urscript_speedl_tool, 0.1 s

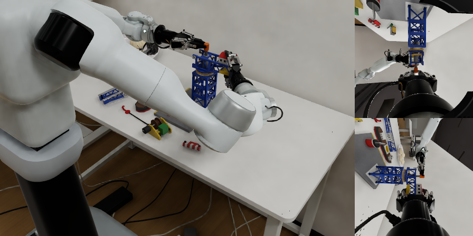R 164 701 1229, -20 0 98, 0 -100 0, 71. L 93 662 1264, 87 -3 -49, 49 -1 87, 17. Camera 919, 0 61 79, 100 0 0

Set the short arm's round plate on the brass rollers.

speedl(in_tool([0.000, 0.000, 0.000, 0.00, 0.00, 0.00]), a=5) # right
rq_move(55) # right
speedl(in_tool([0.055, -0.006, 0.000, 0.02, 0.02, 0.01]), a=5) # left
rq_move(255) # left
